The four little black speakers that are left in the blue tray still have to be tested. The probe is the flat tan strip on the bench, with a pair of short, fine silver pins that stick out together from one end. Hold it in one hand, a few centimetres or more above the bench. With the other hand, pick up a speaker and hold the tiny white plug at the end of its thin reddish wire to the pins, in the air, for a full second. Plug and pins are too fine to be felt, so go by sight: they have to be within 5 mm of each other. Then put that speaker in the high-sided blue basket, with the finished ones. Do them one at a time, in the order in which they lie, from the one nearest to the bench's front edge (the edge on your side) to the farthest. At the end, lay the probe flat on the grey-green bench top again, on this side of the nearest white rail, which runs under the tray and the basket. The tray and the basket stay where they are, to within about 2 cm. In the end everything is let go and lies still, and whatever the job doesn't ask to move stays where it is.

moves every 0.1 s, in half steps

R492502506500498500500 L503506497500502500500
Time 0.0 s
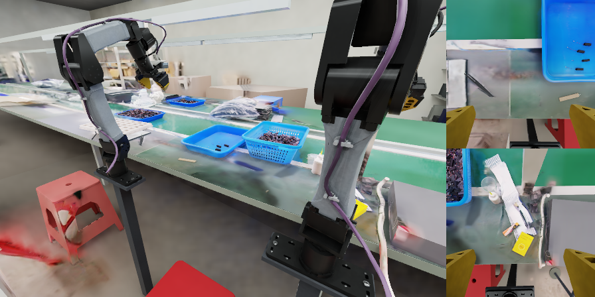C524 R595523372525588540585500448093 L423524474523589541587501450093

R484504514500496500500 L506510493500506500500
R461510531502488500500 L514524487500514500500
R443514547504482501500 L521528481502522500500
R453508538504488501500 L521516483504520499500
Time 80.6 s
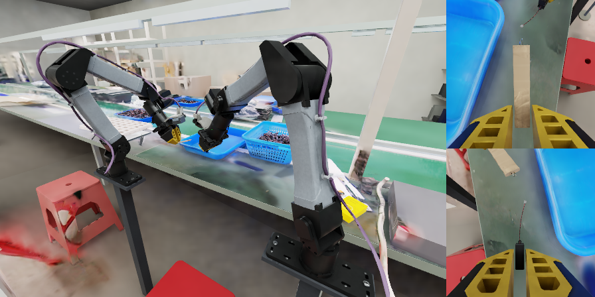C524 R480574420458582540569500572008 L451574437558580483472499404015

R484468504510500511500
R490468506510502511500
R490470506510502511500
R492470506510502511500
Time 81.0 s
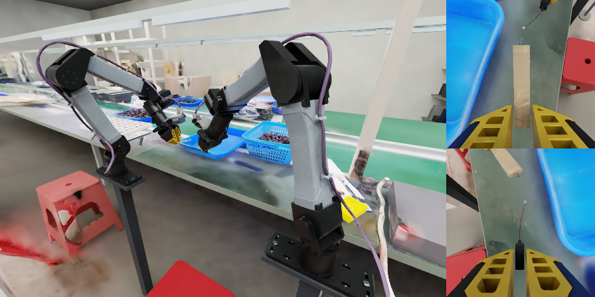C524 R480574420458581540569500572008 L451574437558580483472499404015

R492470506510500511500
R493472504508500508500
R496476501506500508500
R497484497
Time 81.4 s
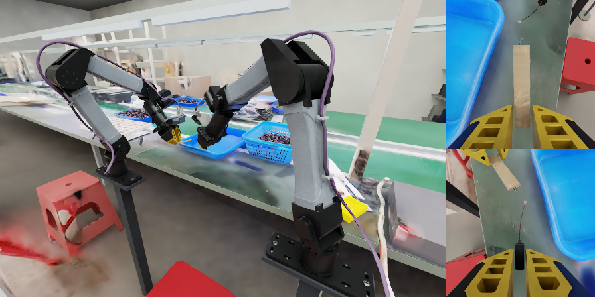C524 R479571421456578544570499572008 L451574437558580483472499404015

R499494496
R499502496
R499506498
R500504498
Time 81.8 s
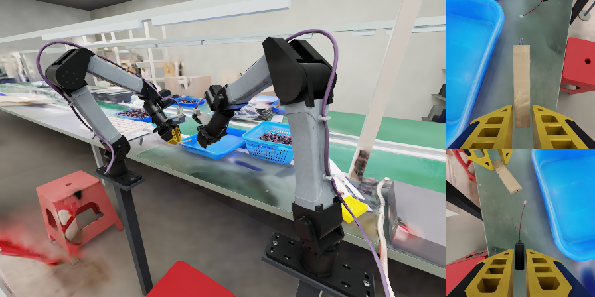C524 R479570421454577544570500572008 L451574437558580483472499404015

R500504498
R500504498
R502504500
R502504500
R500504500
hold
R502504499
R495506503
R491508504
R486510507
R482512508
R479514511
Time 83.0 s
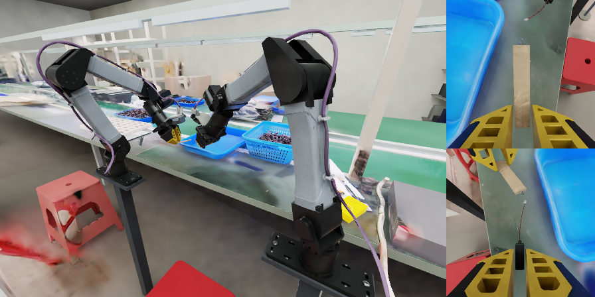C524 R478570420454577543569501572008 L451574437558580483472499404015

R479516517
R482512520
R486506521
R491500520
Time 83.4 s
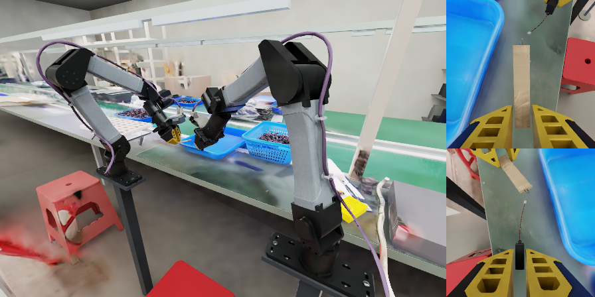C524 R476572420454578542569502573008 L451574437558580483472499404015

R491500518
R491500518
R491500518
R494500517
R497502512
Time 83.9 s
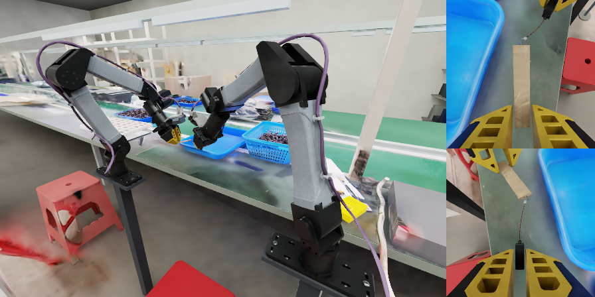C524 R475572421453578543569501573008 L451574437558580483472499404015

R499500506
hold
hold
hold
